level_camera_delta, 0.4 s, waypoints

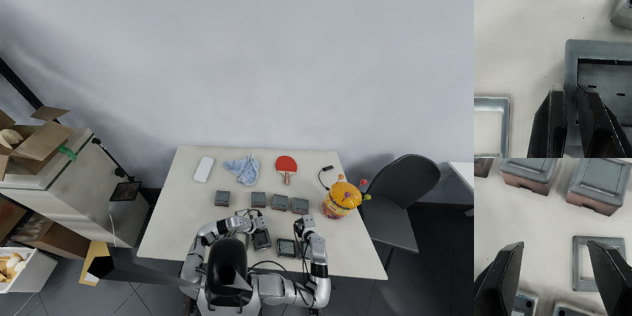R 318 917 348, -10 67 73, 99 1 12, 49. L 116 971 342, 55 83 13, 21 2 -98, 9. Camera 1033, 0 76 65, 100 0 0

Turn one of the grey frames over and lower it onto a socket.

R499500500499501499501 L500509497498501500495
